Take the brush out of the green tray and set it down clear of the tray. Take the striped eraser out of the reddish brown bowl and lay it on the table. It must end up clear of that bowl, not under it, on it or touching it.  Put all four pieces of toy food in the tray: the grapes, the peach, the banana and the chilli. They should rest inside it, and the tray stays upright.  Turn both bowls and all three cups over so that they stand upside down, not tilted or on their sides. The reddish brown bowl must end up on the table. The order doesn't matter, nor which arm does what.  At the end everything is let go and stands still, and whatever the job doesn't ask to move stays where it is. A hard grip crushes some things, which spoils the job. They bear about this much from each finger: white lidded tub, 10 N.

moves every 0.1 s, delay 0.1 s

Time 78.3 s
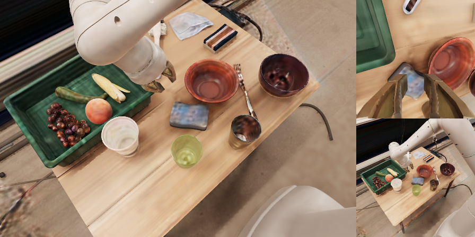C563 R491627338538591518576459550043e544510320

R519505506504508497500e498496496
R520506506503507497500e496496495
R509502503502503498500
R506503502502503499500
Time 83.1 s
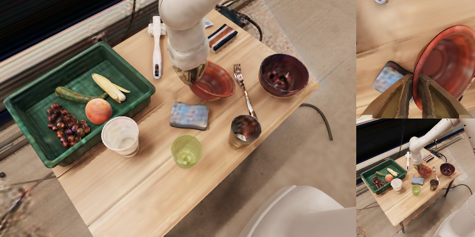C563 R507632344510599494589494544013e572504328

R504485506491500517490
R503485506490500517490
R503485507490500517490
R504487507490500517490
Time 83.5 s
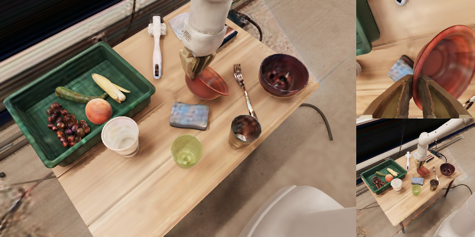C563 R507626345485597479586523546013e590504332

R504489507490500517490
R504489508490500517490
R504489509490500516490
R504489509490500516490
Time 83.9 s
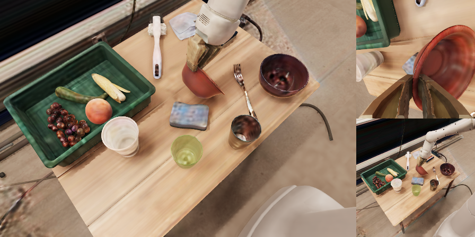C563 R507621347464586465576549543013e606511336

R504491509489500517490
R504492510489500517490e536538513
R505493512489500517490
R505493512489500517490
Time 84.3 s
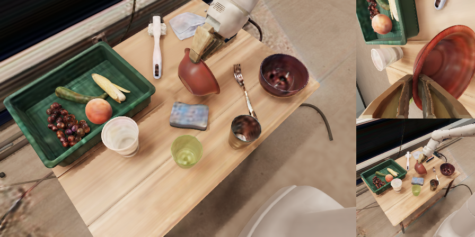C563 R508616350446569451560572535013e619524341

R505496512489500516490
R504497512489499517490
R504499513489499517490
R504501513489500517490
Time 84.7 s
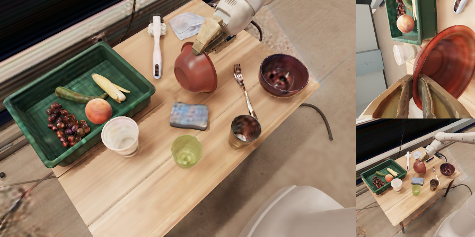C563 R510614354433545441539589524013e627542346

R503503512489500517490
R504506511489499517490
R503508509489499517490
R502509508489499516490
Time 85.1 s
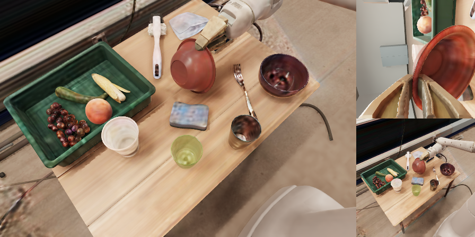C563 R511615359427518434515598510013e629561349

R501507505493500509490
R499507502497500504490
R499504501498499504490
R499505501498499504490
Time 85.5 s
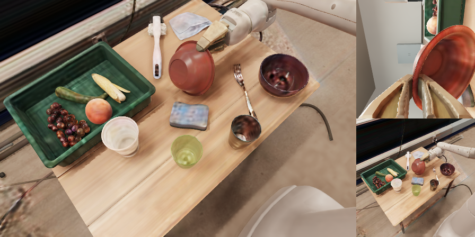C563 R512618361426503433503600501013e628573350

R498505501498500503490
R498503501498500503490
R499503501499500503490
R499503501499500503490
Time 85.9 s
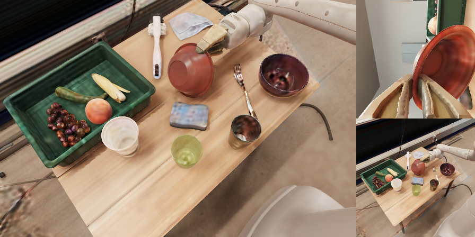C563 R512621362426498432499600499013e627577350

R499502501
R499501500
hold
hold
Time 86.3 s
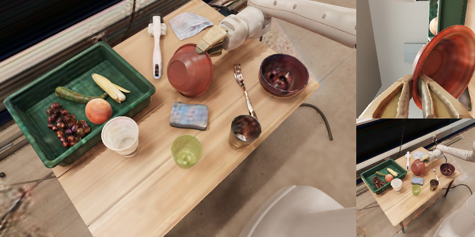C563 R512621362426496432497600498013e626579350

hold
R506496505502500497539
R512492510505500495539
R516497515507500494540
R517507516506500493534
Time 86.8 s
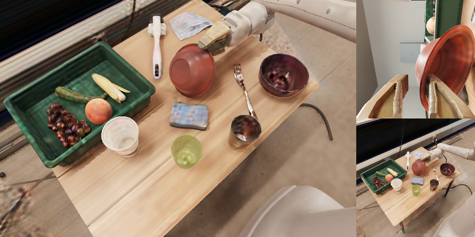C563 R515621364427502432501600502047e627576350

R516513515506500493536
R513514513506500494524
R511515511505500495519
R511516511504500496511
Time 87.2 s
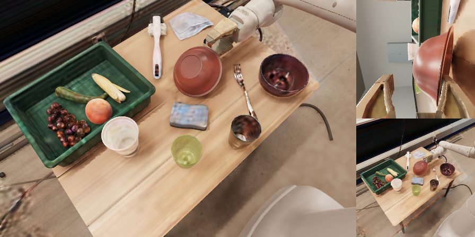C563 R521626369427514433511599510091e628574351

R510518510502500498506
R510520509
R513516511
R514509513
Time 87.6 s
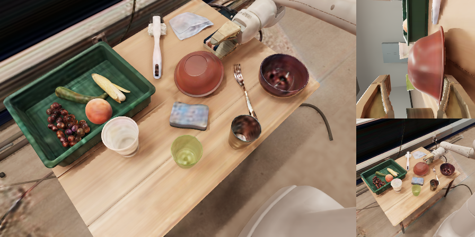C563 R525633373428518433513598512099e627576351

R511504511
R509502509
R508501508
R507500507
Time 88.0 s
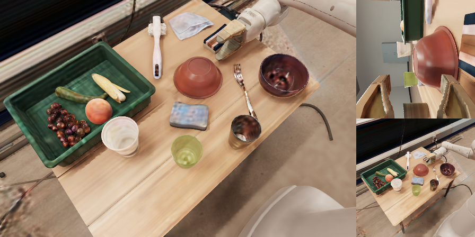C563 R530635378428518433513598512099e626579351

R506500506
R505500505
R504501504e498494502
R504500504e497494502
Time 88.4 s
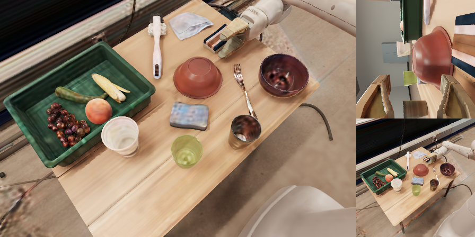C563 R532635380428517433513598512099e626580351

R503500503
R503497504
R503498504
R501498502
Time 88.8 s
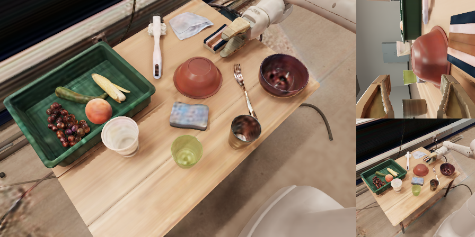C563 R534636381428518433513598512099e625578352

hold
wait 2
R506492501504502493500
R512485501508504487500
R518476500511504485493
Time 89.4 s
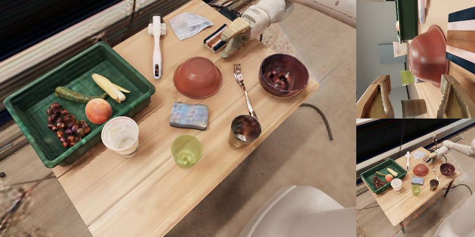C563 R534635380428525435520597515099e627573351

R518475495510504484493
R516475492510504485487
R516476491511504485490
R516479489510504484486
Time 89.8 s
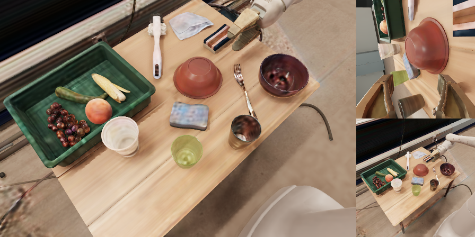C563 R540628377433549444542587526087e636550346

R516479487510503485490
R516481486510503485486
R516483485510504484490
R516485484511503484485
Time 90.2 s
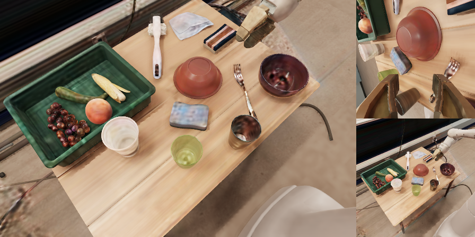C563 R545622371444570455562571533070e639528337

R514486483511503485489
R513489482510503485486
R514492481510503485490
R513495480510503485488
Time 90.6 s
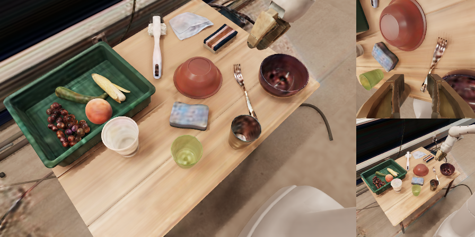C563 R552619363460587469578549538052e638510327

R513497480510502484492
R512501481510502484500
R510504481510502485500
R505502489506500492500
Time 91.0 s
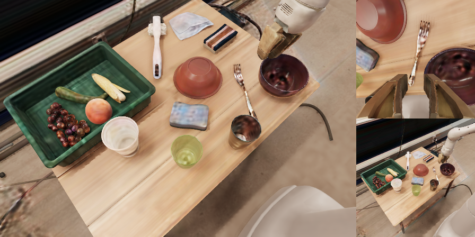C563 R558620354481597484589524538043e633497319

R502504493505500493500
R506510494506503490500
R503509491506501491500
R500504495504499495500
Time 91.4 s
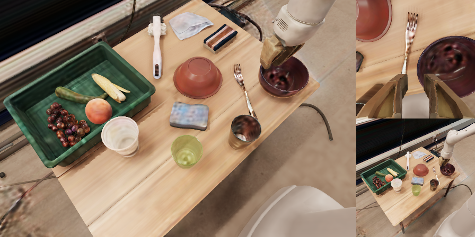C563 R560624351493599492593509536043e627493317

R500504499503500496500
R501506500503501495500
R501507499503500495500
R500506499502500496500
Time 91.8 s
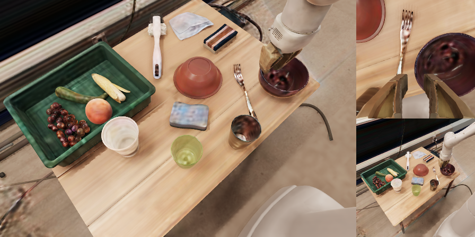C563 R560626350500600497593501536043e622493318

R501505499502501497500
R501505499502501497500
R501505499502500496500
R500506499502500496500
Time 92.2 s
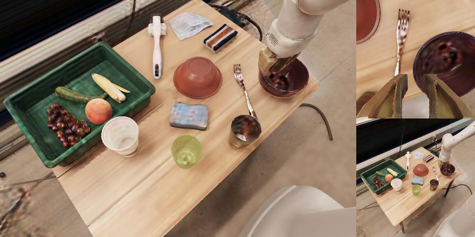C563 R561628349505600500594496535043e619493319

R500504499
hold
hold
hold
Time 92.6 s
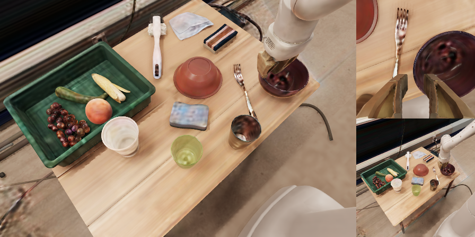C563 R561629349507600501594493535043e616493320

R502510501
R502518502
R501520500
R500512499
R501509499
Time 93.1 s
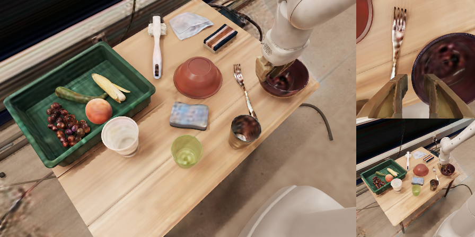C563 R561635350507600502594492535043e615496323

R500510500
R501510500
R500508500
R500507500
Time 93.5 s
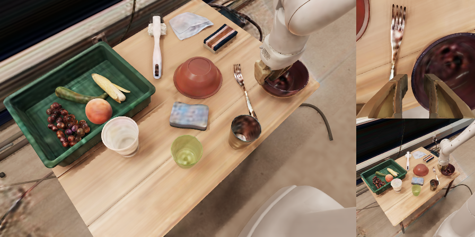C563 R562638350507600502594492535043e613497325

R500506500
R500506500
R500506500
R500505499
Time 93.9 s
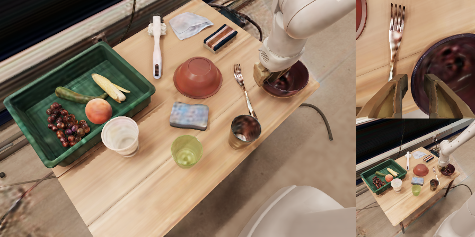C563 R562641350507600502594492535043e612499326

R500503499500500500460
R500502500500500500460
R499501500500500500473
R500500500500500500492
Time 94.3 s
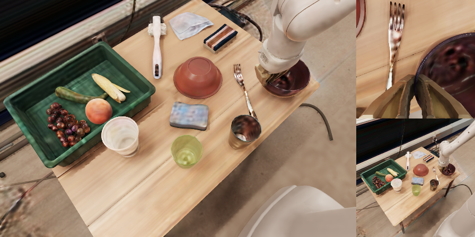C563 R562642350508600501594492535009e612499326

R499500500500500500492
R499500500500500501492
R499489500500501502492
R500477501500501504492
R500474503502504511492
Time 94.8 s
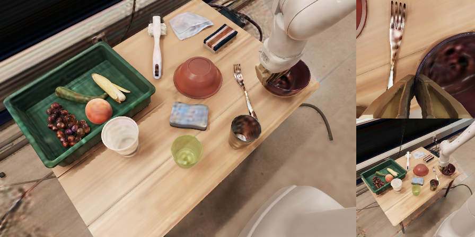C563 R562639349506600501594494535008e614498325

R499478504504507517492
R503481504503508518492
R503481504503507518492
R504482504503508518492
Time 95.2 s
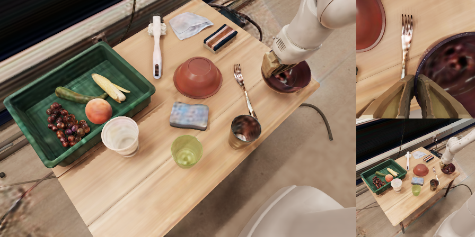C563 R560631350483598504595515527008e628493316

R504482505504508518492
R504482506504508518492
R504481505503507518492
R505482506503507518492
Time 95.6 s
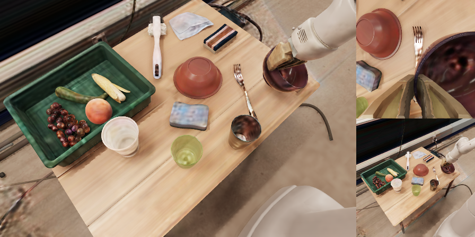C563 R560624351458590511590540519008e640492308

R505483507503508519492
R505485507503508518492
R505486507502507518492
R505486507502507518492
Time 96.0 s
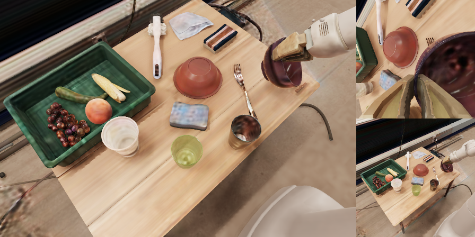C563 R561617354436574519577563513008e651494302

R506488509503507518492
R506488512503509519492
R507490513501509519492e517517503
R506492513501508518492e515519507
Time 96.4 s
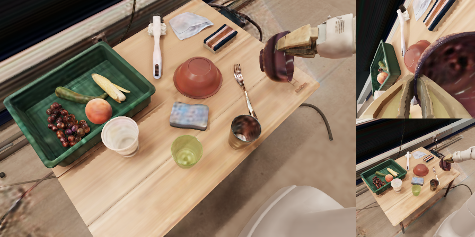C563 R562611358421554529558581509008e662502301

R506494513503507518492
R506496515502507519492
R506499516502507518492
R506503516502507518492
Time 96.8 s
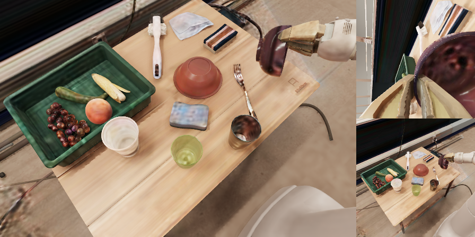C563 R564608363413530538535593508008e669513305

R506506515502507519492
R506510514502507519492
R505512512502507519492
R504515509501507519492
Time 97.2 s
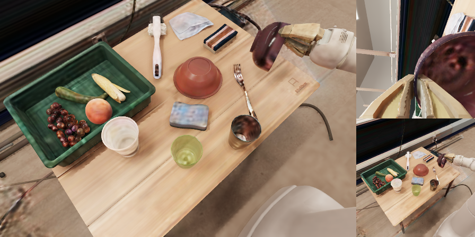C563 R566610369412504547510599510008e675531313

R503515507501507517492
R502511504501504511492
R501509502500502506492
R502508503500502504492
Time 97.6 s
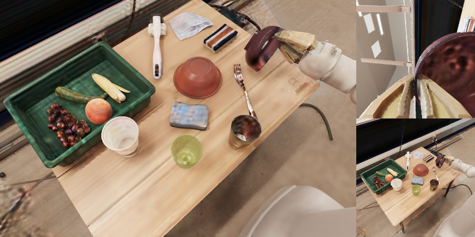C563 R566615371416486553491599511008e678550318

R501507502501502504492
R500506501501501503492
R500505501500501503492
R500504502500501503492
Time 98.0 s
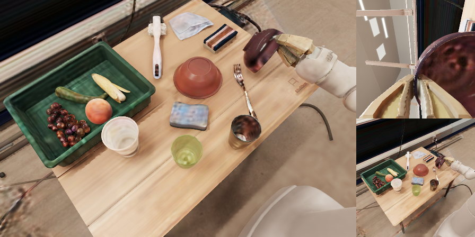C563 R567618372418482555486598512008e678556320

R500504502501501503492
R500504502
R500503501
hold
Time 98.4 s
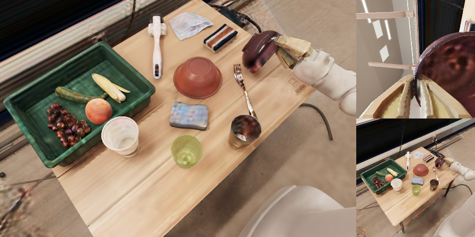C563 R567619372419479555484598512008e678560321

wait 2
R508501495499501500508
R515503489498500498500
R521506486498500497500
R522508487498501497500
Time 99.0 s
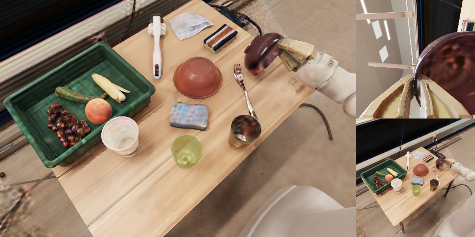C563 R570620369419481555484598511009e680559319

R522511487497501497500
R522513487497501496508
R522512487496501494525
R523511486494500491523
